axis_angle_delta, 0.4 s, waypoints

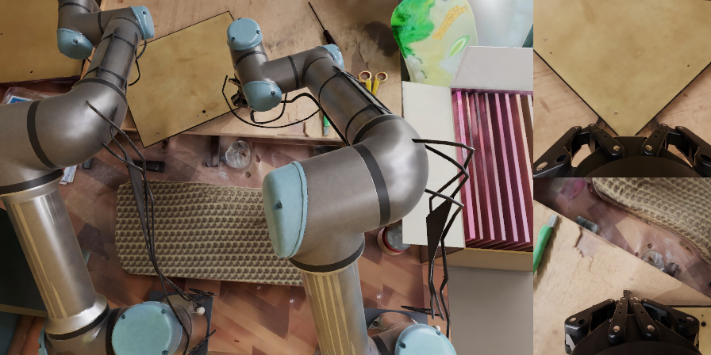R 613 121 18, 0 0 -100, -49 87 0, 0. L 746 556 4, 0 0 -100, -96 27 0, 88. Camera 80 3 976, 31 7 -95, 8 -100 -4

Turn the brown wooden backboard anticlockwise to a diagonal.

right position: 3.4 -1.6 0.1; rotation: 0.01 -0.01 1.00 6.2; gripper: 0.0
left position: -1.7 -0.3 -0.1; rotation: -0.04 0.07 1.00 6.4
